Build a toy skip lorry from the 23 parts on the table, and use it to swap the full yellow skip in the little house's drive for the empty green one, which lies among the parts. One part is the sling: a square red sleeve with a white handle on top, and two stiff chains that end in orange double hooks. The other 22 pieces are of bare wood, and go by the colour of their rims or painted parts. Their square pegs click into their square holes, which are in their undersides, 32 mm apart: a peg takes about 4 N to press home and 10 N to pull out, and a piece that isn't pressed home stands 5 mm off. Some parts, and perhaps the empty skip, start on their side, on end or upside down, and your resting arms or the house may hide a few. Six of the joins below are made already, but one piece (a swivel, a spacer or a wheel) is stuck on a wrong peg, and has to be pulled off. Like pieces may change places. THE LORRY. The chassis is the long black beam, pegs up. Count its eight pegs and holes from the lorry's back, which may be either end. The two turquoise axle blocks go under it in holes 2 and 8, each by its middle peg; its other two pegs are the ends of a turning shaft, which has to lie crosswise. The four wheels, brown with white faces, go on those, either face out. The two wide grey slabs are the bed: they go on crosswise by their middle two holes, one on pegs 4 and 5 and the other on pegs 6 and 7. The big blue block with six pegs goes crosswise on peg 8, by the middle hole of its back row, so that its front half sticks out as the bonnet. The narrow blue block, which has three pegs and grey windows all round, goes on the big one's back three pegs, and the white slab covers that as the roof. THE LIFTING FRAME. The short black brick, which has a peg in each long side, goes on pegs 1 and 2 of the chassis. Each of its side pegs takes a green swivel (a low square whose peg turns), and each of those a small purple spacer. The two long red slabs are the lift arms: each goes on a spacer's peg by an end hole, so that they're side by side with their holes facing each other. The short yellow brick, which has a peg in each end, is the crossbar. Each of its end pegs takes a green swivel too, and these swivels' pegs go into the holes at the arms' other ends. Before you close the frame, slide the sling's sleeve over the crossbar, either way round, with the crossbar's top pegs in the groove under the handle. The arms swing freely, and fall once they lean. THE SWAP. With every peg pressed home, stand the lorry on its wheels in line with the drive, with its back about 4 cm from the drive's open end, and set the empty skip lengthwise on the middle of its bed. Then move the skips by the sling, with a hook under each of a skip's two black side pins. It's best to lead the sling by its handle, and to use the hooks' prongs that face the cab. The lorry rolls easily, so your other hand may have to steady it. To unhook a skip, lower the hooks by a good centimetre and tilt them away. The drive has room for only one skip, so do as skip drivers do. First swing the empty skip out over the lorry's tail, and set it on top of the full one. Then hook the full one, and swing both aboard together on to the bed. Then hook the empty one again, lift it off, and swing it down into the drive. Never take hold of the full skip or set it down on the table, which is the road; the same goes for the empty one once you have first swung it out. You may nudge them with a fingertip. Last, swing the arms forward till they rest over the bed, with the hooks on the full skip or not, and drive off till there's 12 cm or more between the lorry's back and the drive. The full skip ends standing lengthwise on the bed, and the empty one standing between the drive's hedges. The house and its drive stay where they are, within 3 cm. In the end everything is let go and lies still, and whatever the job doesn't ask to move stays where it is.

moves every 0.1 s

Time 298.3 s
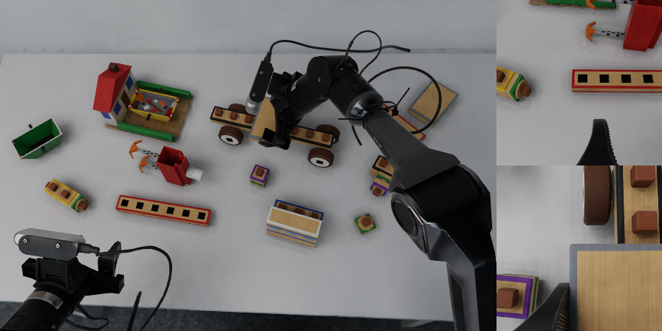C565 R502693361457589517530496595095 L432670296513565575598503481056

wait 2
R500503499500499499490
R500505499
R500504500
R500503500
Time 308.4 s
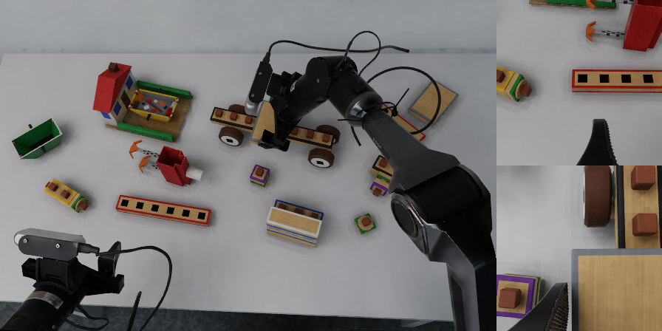C565 R501693361457589517529496595099 L432670296513565575598503481056

R501508499
R501509499
R505501498
R509493497
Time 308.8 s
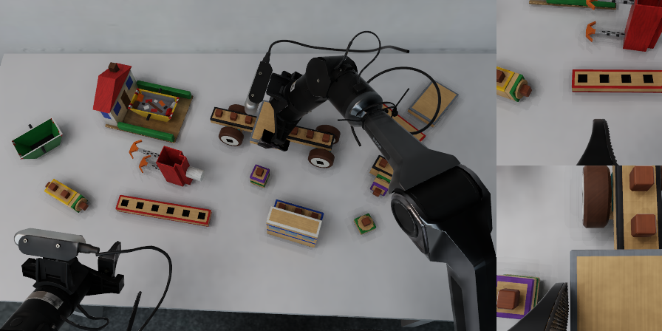C565 R501693361457589517529496595099 L432670296513565575598503481056

R516485498
R525478500
R535483507498501501500
R540490513499503503500
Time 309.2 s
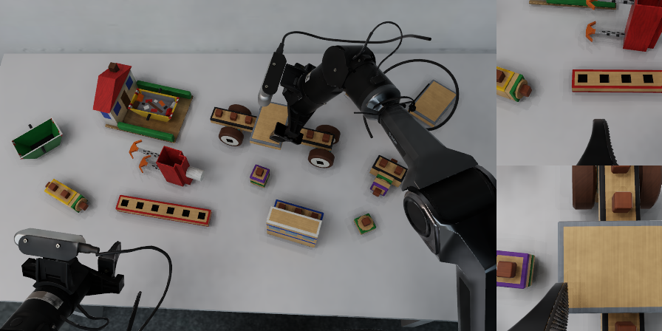C565 R509687363457588517530496595099 L432670296513565575598503481056

R541495517499503504500
R529498511499502503500
R529499509499502503500
R533500509499502503500
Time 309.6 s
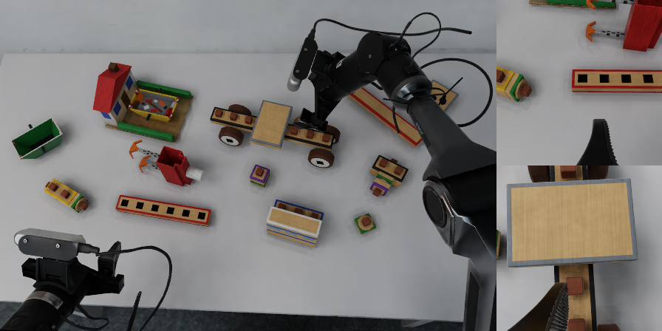C565 R520686368454586521534496594099 L432670296513565575598503481056

R538499511500502504500
R530499508500502503500
R530499507500502503500
R533499507500503504500
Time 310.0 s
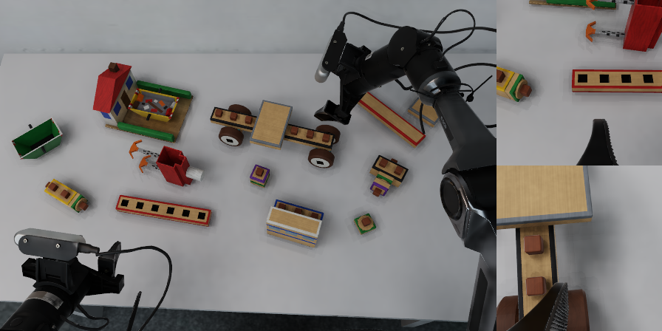C565 R531686372451584524538496592099 L432670296513565575598503481056

R538499508500503504500
R531499505500503503500
R531502504500503503500
R533505504500503504500
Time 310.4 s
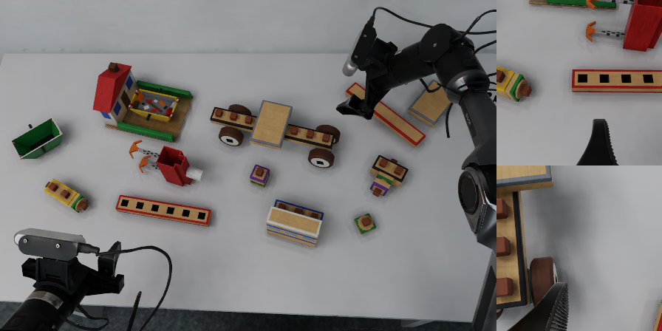C565 R542686375449582528542495591099 L432670296513565575598503481056

R538505505500503505500
R531504504500503503500
R531508502499503503500
R533513501499504504500
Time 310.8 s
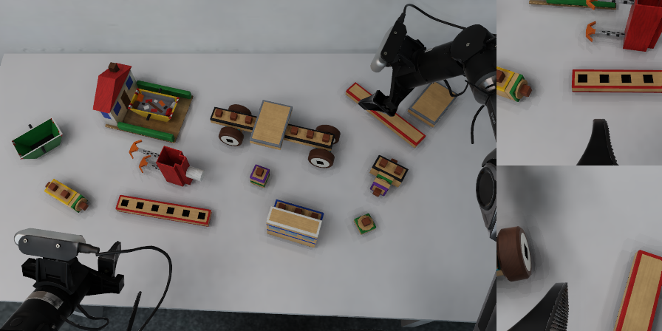C565 R553686377448579533547494588099 L432670296513565575598503481056

R537516502499504504500
R530514501498504503500
R530515500499504503500
R532516500499505504500
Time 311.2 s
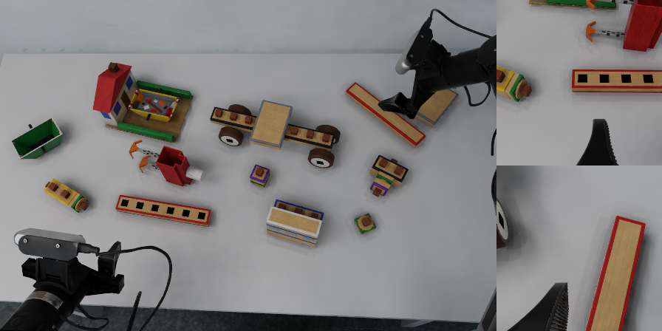C565 R564689377447577535551496586099 L432670296513565575598503481056

R538519500499505504500
R530516500499505503500
R531516499500505503500
R533516498500505504500
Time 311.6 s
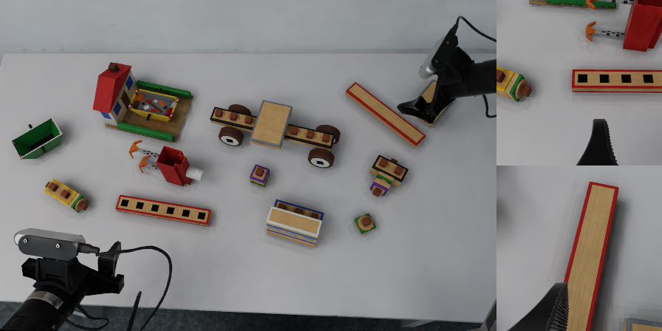C565 R575693378447575540556496583099 L432670296513565575598503481056

R536517498500506504500
R530515497499505503500
R525514496500505503500
R521513496500504503500
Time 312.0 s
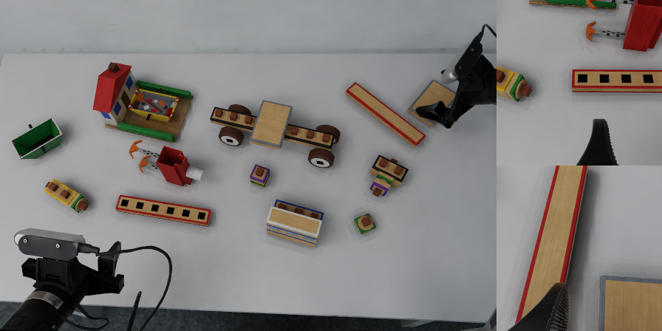C565 R585696377447573544561496579099 L432670296513565575598503481056

R519512496500504503500
R518511496499503502500
R514510496499502502500
R511509496
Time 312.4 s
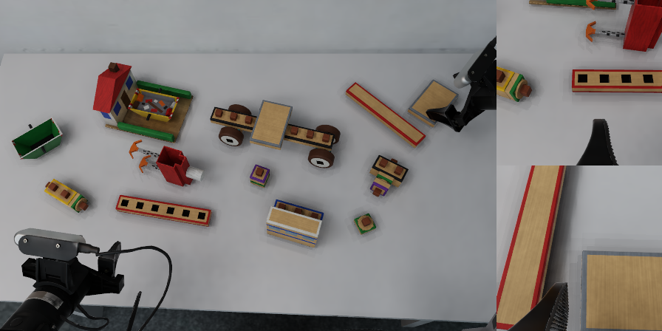C565 R591698376449572547564496576099 L432670296513565575598503481056

R509508496499502502500
R508508496
R508508496
R509508497499502502500
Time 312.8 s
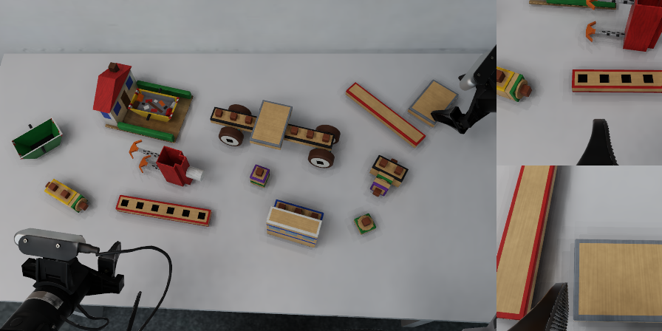C565 R593699376449571548566496575099 L432670296513565575598503481056

R507507497
R503506497
R501506497
R500506497
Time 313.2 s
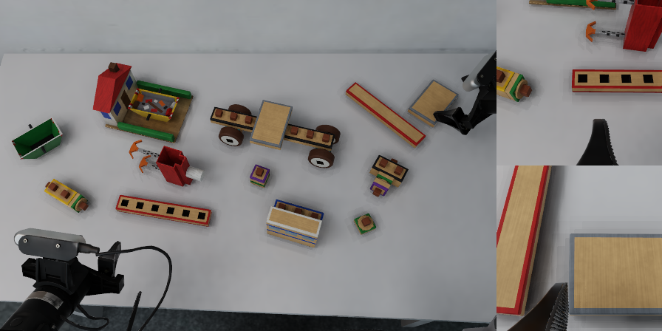C565 R594700376449571549566496575099 L432670296513565575598503481056

R500505497
R500505497
R501505498
R500503498
hold
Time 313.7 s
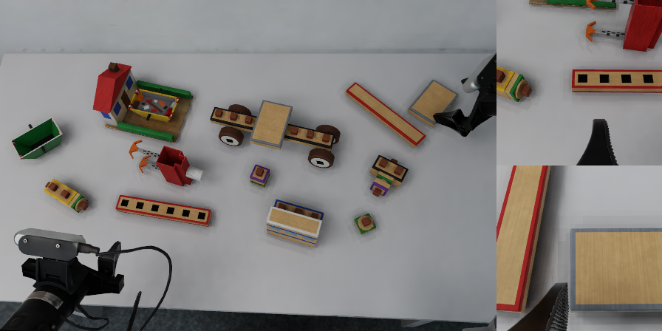C565 R595701375449571548567497574099 L432670296513565575598503481056

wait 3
R497503501
R494505503
R493507504
R494505503
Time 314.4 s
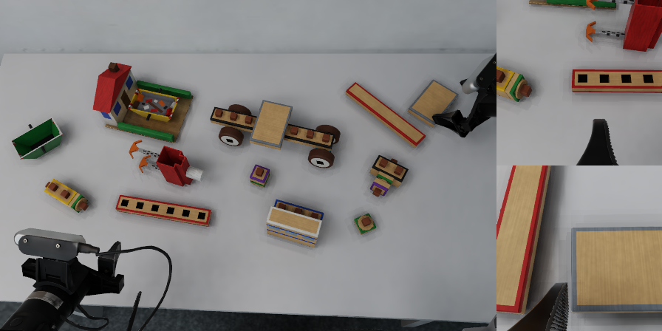C565 R594702375448571548567498574099 L432670296513565575598503481056

R494505504
R493505505
R492507506
R492507506
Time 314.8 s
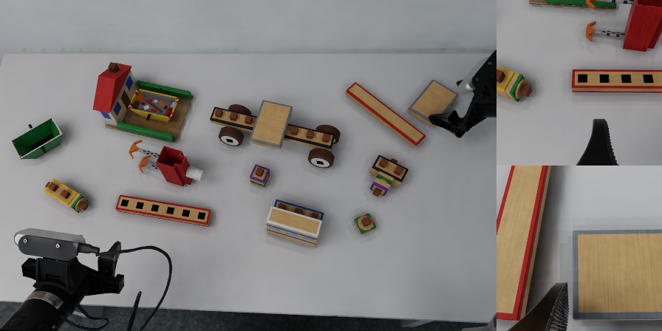C565 R593704376448571548567499574099 L432670296513565575598503481056

R494505505
R496503504
R497501503
R497500503
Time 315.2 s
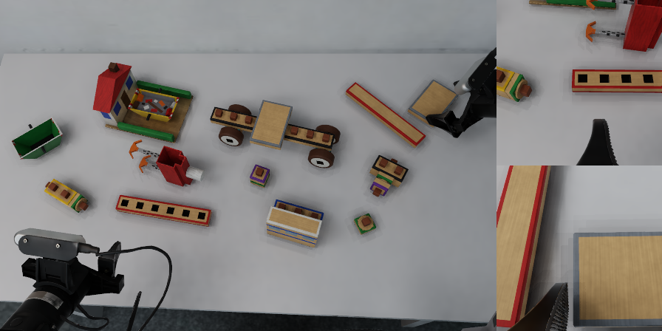C565 R592705377448571548567498574099 L432670296513565575598503481056

R497500502
R499500501
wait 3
R498503502
R496506504
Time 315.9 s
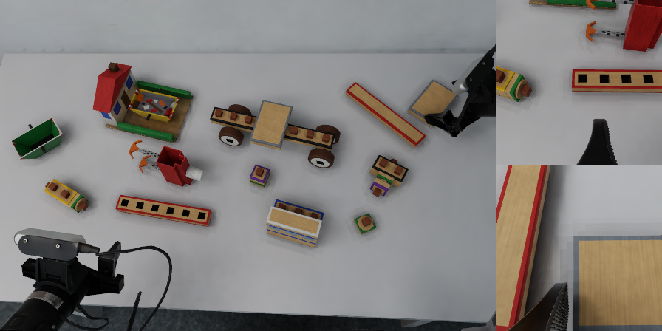C565 R592705377449571548567498574099 L432670296513565575598503481056

R494507505
R494506506
R496504506
R496504505
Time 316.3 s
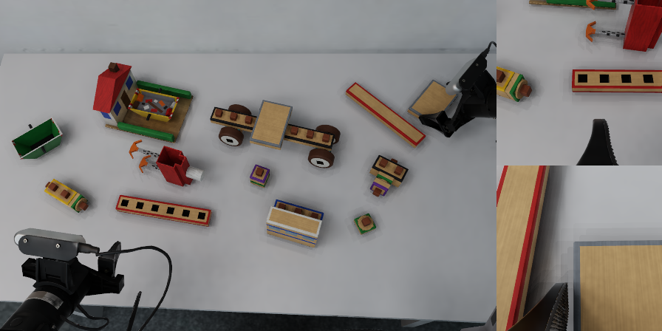C565 R590708378449571548567498574099 L432670296513565575598503481056

R496505505
R496503506
R498501505
R499499504
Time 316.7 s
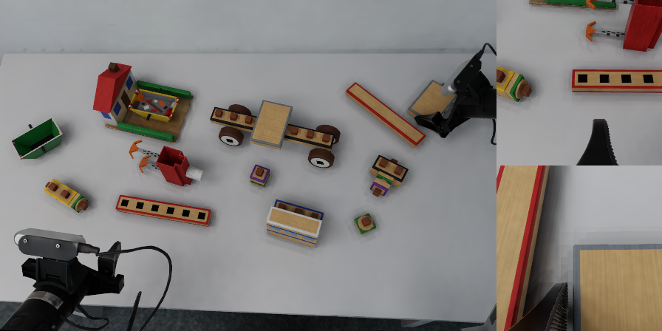C565 R588710379449571548567499574099 L432670296513565575598503481056

R500498503
R501498503
R501497502
R501497502
R500498502
R500498501
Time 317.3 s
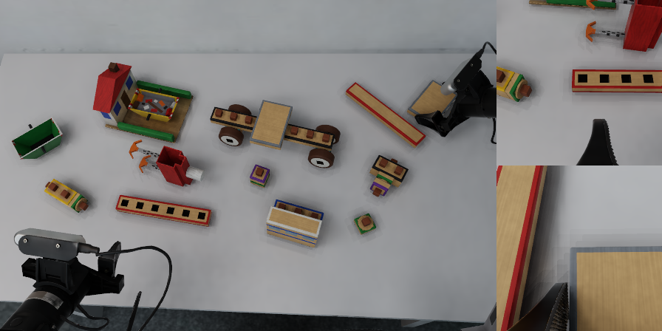C565 R589709380449571548567498574099 L432670296513565575598503481056

hold
hold
hold
R500500500500499500460
R500500500500499500460
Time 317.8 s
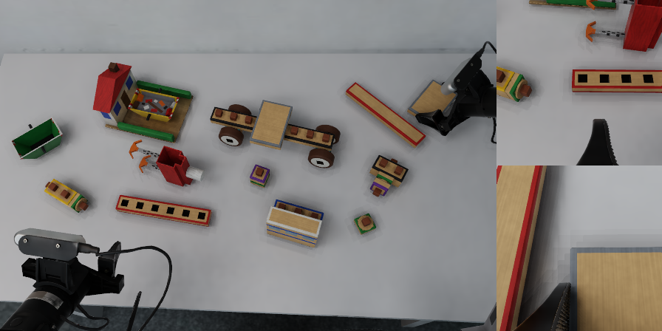C565 R589709380449571548567498574095 L432670296513565575598503481056

R500500500500499500460
R500500499500499500460
R500500499500499500460
hold
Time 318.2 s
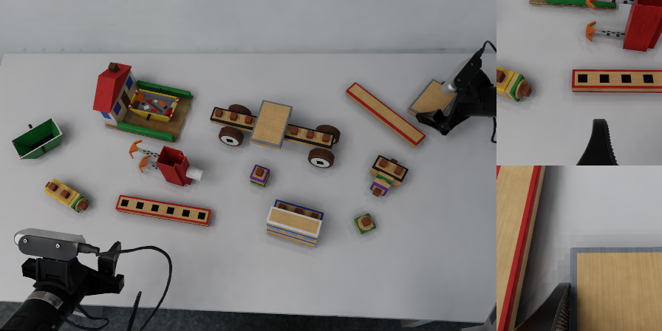C565 R589709380449571548567497574095 L432670296513565575598503481056

hold
hold
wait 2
R500492500
R500484501
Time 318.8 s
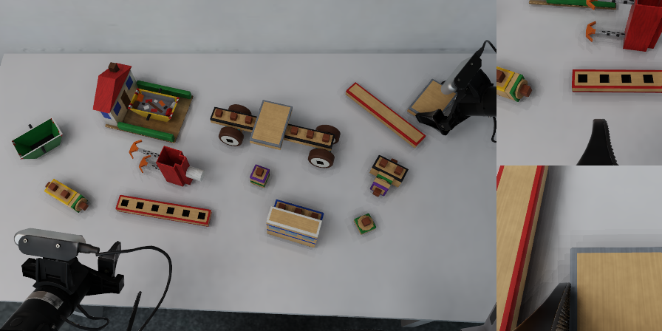C565 R588709380448571548566497575095 L432670296513565575598503481056

R492470502502498499490
R485457503504497499490
R470450503506495499490
R457449501507493500490
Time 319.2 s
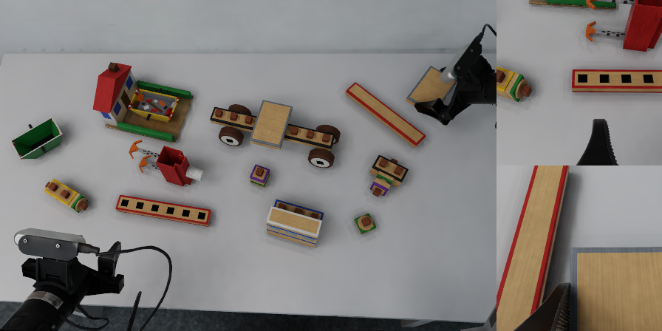C565 R583697381447570548562493578095 L432670296513565575598503481056

R453461497505492500490
R453474493502493501490
R456483491500494501490
R457487489499494501490
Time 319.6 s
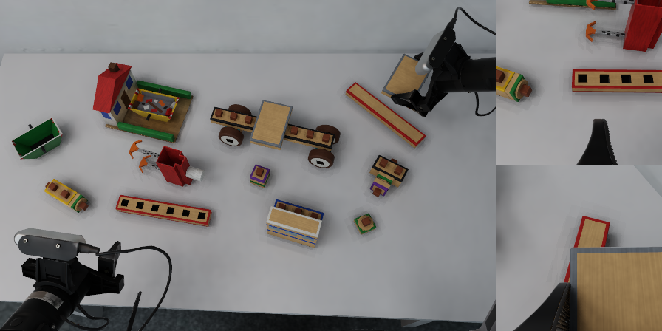C565 R568688381443568546554489584095 L432670296513565575598503481056

R458488488499495501490
R458488487499495501490
R459488486500495501490
R460488485500495501490
